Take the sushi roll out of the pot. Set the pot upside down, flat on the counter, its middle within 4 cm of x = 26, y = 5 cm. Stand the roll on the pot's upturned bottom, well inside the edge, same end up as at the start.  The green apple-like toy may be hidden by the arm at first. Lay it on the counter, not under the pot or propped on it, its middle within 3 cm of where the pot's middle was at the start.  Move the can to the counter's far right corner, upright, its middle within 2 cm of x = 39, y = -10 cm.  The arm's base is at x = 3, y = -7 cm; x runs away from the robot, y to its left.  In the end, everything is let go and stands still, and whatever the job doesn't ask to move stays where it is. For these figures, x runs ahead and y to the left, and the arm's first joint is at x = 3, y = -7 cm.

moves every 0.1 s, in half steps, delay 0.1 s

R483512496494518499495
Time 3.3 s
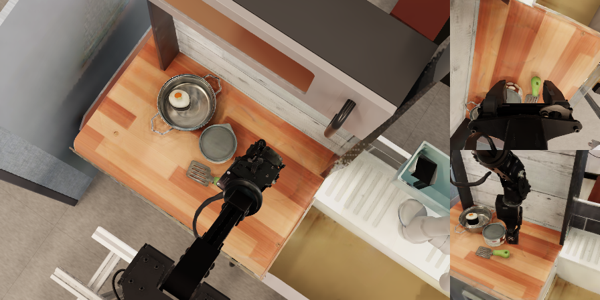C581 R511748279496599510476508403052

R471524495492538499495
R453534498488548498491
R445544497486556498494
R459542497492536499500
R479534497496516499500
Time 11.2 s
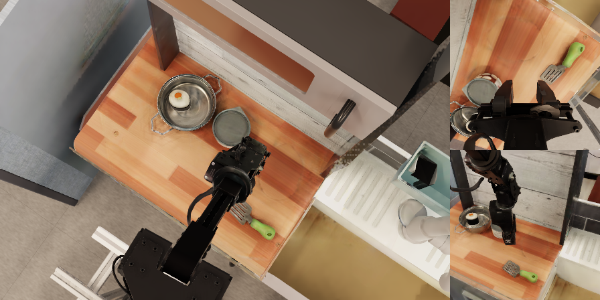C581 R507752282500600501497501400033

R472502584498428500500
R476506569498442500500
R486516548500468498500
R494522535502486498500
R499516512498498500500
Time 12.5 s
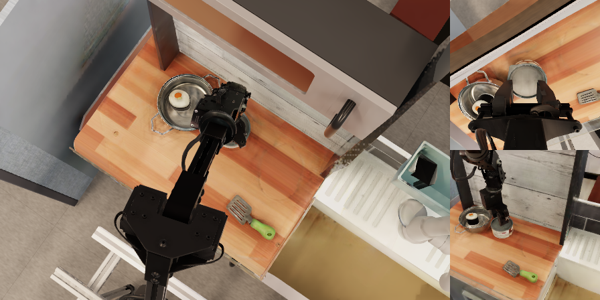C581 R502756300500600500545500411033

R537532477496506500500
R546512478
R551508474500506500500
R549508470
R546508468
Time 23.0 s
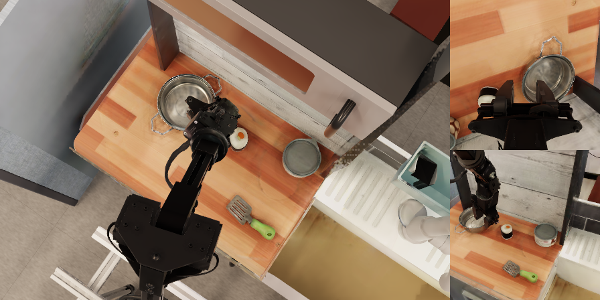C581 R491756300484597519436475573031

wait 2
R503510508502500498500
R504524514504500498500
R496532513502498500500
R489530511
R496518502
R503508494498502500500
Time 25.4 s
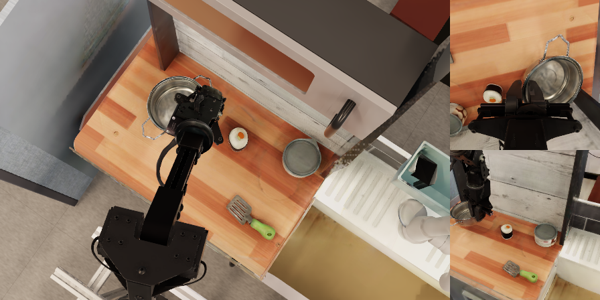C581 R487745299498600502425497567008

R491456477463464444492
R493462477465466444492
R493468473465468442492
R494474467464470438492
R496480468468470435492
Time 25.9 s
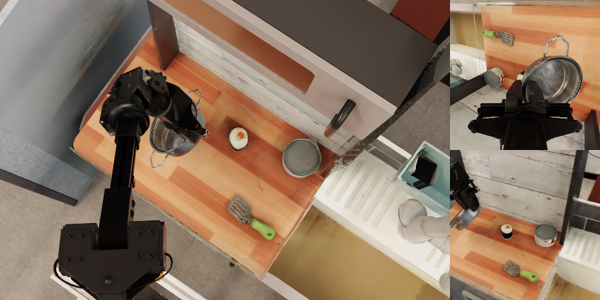C581 R489736292547585477424552539008

R498484468470472433492
R500492470471476431492
R501494472473480429492
R503504475473486431492
R503512479475490429492
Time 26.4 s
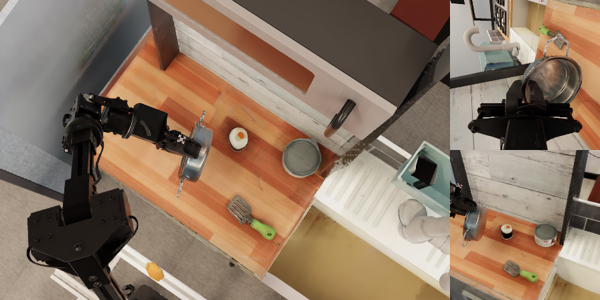C581 R490732284592529475472596508008

R501526488479492432492
R498538496484496435492
R498538500491496457492
R498536500495498476492
R502518500495500491492
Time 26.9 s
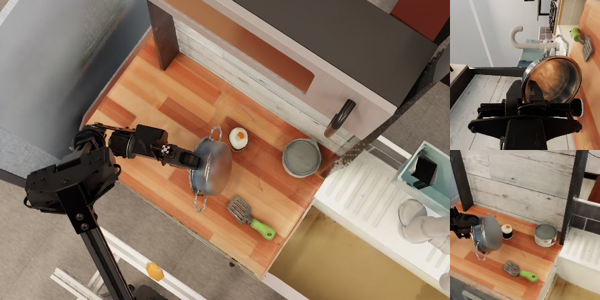C581 R490741282596483477516599495008

R506504499496502499492
R506498499
R502496502
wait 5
R496510500502498502492
R490524499504496501492
R488526501504496503492
R486524504502494504492
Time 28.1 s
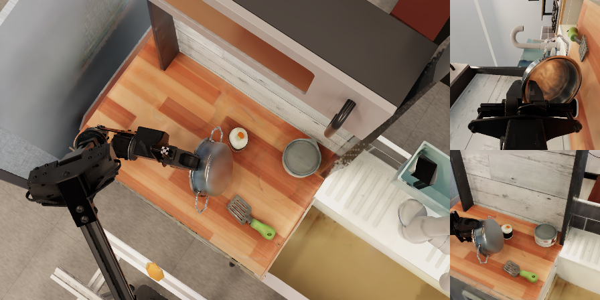C581 R490743282596482478518598496008

R477512507502496516516
R469504508499500526516
R468508506503502538529
R470510506509502543518
R478518505512502545517
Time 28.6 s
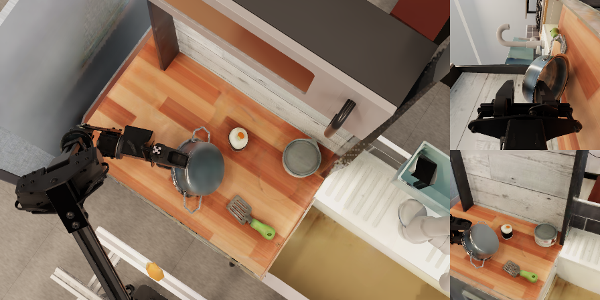C581 R484746283597504478495600499039

R484528504510502545509
R496532500510504545508
R504534498512508545500
R496530500511506541500
R488526503511502537500
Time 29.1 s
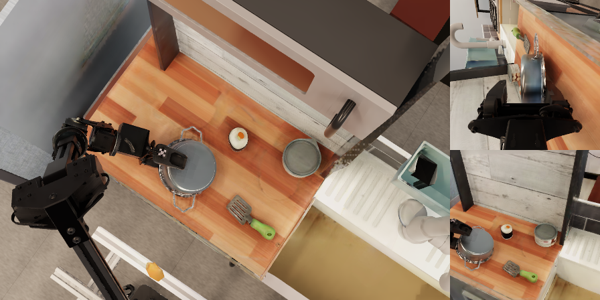C581 R482755284588542479459591508051

R469516508510496531500
R455506514507494525500
R457502513507496523500
R465502510507498521500
R468498506505500522500
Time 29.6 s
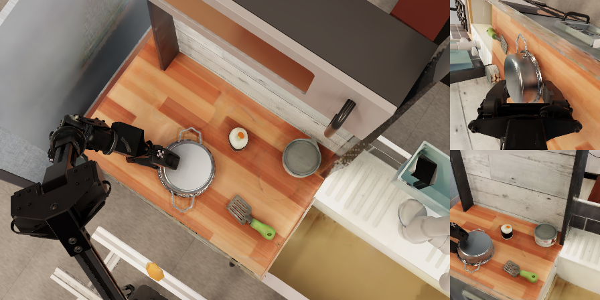C581 R476758285579559482442581512051

R470496502503500524500
R484496502504502514500
R499494506504506503500
hold
hold
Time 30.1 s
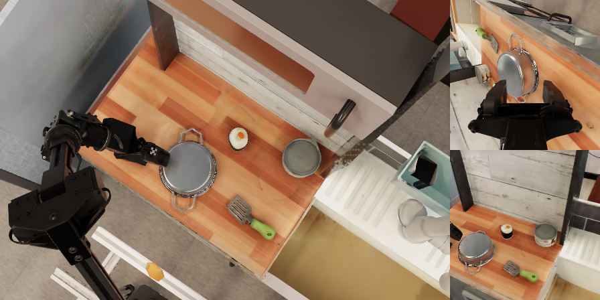C581 R472757286572567483434574514051

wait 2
R508480501501500508500
R519458504502498516500
R602462512515510542500
R679482516526520567500
R679484516523512574500
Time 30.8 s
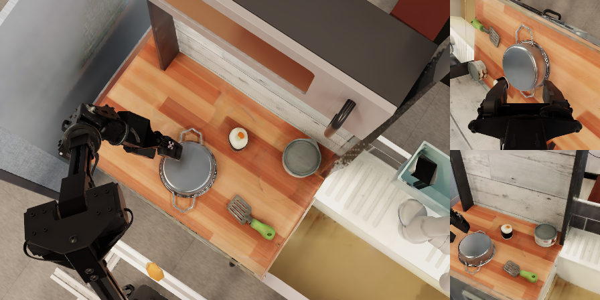C581 R481753288556582486420558516051

R644486524524490578500
R593494521520486560500
R552510516510484547500
R530522516505488526500
R528534515503496508500
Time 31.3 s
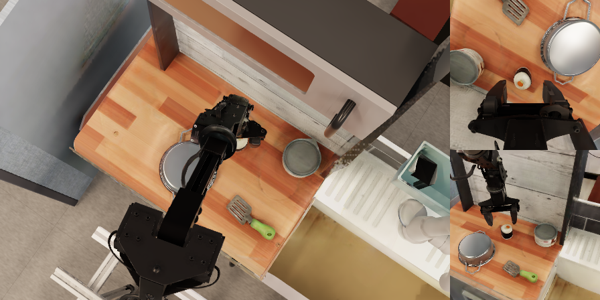C581 R505752294503600501400503508051

R508526503
R494512497496498502500
R494504499
R496502499
R498504498
R498504498
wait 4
R494522499
R488540501
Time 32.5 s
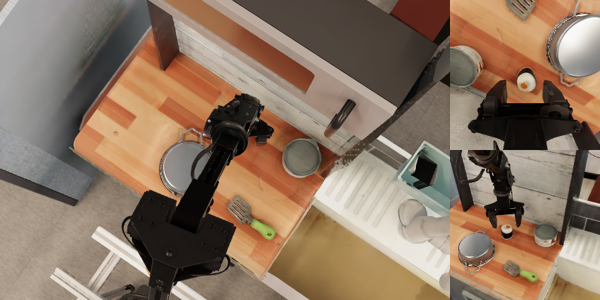C581 R507756294500600499400500507051

R492542503502500498500
R495534509
R502516502
R505504493498500500500
R506498497500500500467
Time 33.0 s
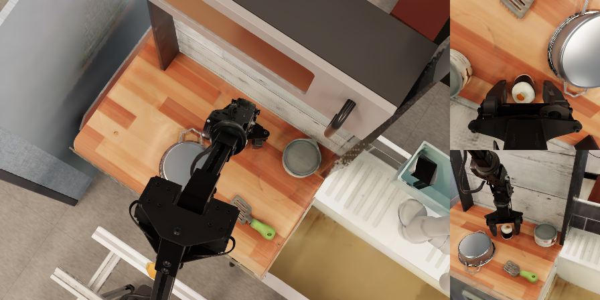C581 R506763295500600499400500506051

R502498500500500500467
R500498500500500500480
R502498500500500500488
R502498500500502500489
R500500500500500500489
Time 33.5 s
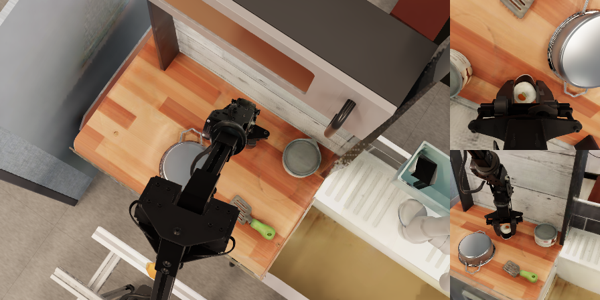C581 R506763295500600499400500506029

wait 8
R500470498
R497444494498502500490
R451430482498474500490
R404428470500446500490
R396458456502436500490
R410482455508434499490
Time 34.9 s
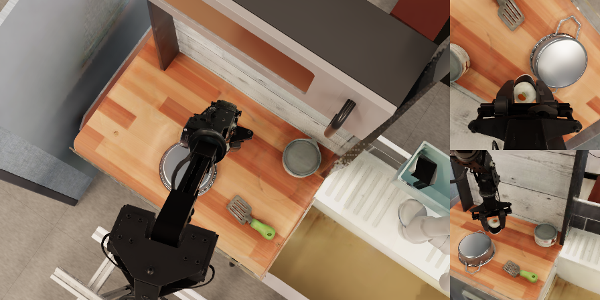C581 R496752290500600498401500484029

R443512459504454500490
R464526468500472500490
R482528482500486500490
R491526491
R501516494498500500490
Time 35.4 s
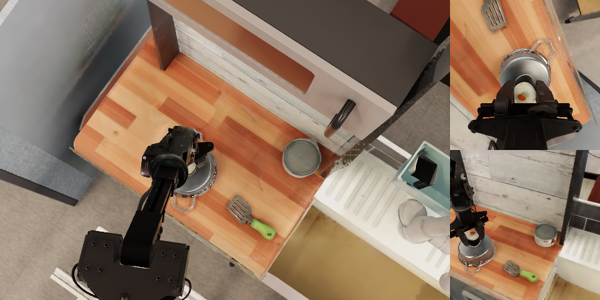C581 R485754283500600501410501456029

R507506495498504500490
R506502497498502498521
R501502496498502500521
R500502498500500500515
R500502496
